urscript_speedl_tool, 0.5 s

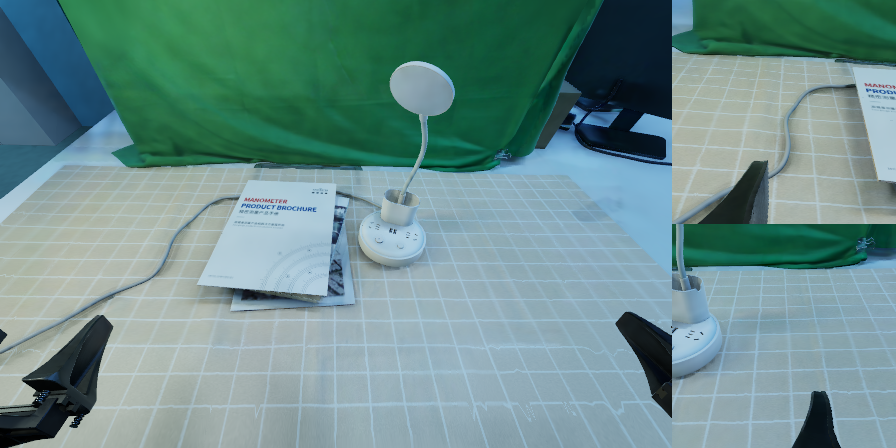R 334 251 105, 2 31 95, 100 2 -3, 54. L -271 266 96, -4 21 98, 100 -8 6, 100. Camera 433, 3 73 69, 100 -3 0

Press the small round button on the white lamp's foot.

speedl(in_tool([0.072, -0.073, 0.097, 0.23, -0.42, -0.13]), a=5) # right
rq_move(255) # right
speedl(in_tool([0.000, 0.000, 0.000, 0.00, 0.00, 0.00]), a=5) # left
rq_move(0) # left
